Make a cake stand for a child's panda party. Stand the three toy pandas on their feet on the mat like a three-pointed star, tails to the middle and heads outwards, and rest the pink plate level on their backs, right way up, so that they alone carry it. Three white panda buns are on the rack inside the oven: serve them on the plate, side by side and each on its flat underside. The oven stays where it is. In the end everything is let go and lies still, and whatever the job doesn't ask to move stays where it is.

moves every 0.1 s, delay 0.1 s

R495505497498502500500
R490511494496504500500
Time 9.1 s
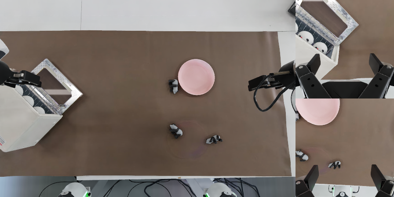C584 R598639273500600492600500507088e601582160 L396642276502600490600498500088e397583163

R476527484491510500500
R463540475486515500500
R450553467482520502500
R443560463480523503500
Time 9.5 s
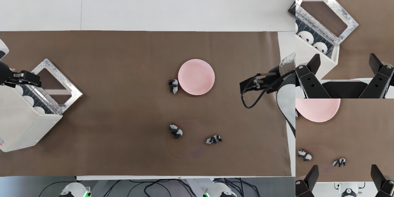C584 R590648268500598482600499495088e600582162 L396642276502600490600498500088e397583163

R442563460479525505500
R443563459478525506500
R443561458478525507500
R443560459479526508500
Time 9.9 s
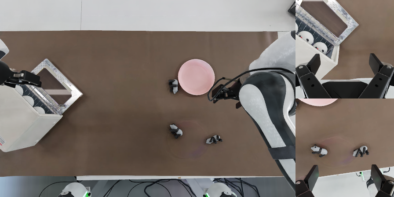C584 R573667257488592462596500471088e598584167 L396642276502600490600498500088e397583163

R442560461480526510500
R442561462482526510500
R443561462483525511500
R444560462484525511500
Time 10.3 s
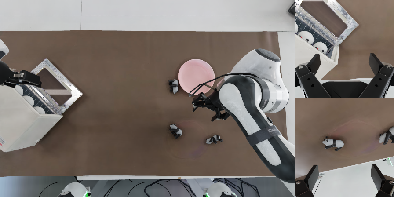C584 R556686246468581450585501448088e597586171 L396642276502600490600498500088e397583163

R451556467487520509500
R459551472491515507500
R469542480495510504500
R475534485497506503500
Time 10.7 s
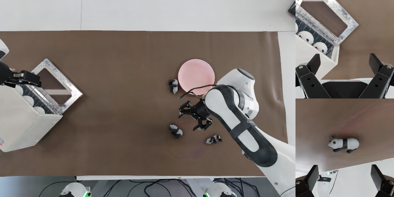C584 R543703237454572448576500434088e595588175 L396642276502600490600498500088e397583163

R482522490499504502500
R486515494500503502500
R490507497
R493503499
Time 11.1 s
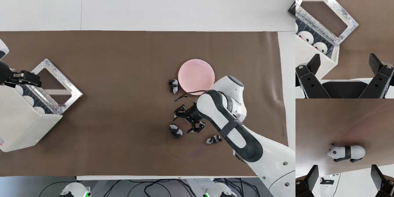C584 R540709235453571448574499433088e594589177 L396642276502600490600498500088e397583163

R494500500
R494500500
R494500500
R495500499
R496500499
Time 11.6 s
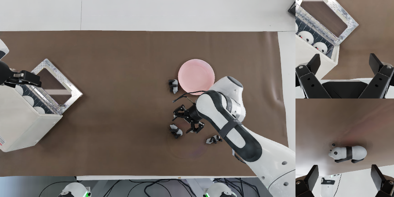C584 R539709235452571448573500432088e593589177 L396642276502600490600498500088e397583163

R497500498
hold
hold
hold
